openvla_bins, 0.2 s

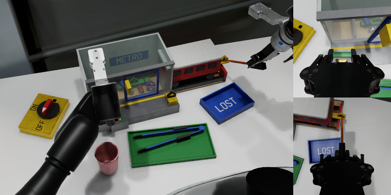R 336 -106 1114, -19 31 93, 89 -34 30, 15. L -131 15 1076, -16 1 99, 97 -17 16, 34. Camera 951, 0 -65 -76

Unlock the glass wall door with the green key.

133 138 119 128 128 128 0 148 134 132 128 119 117 0
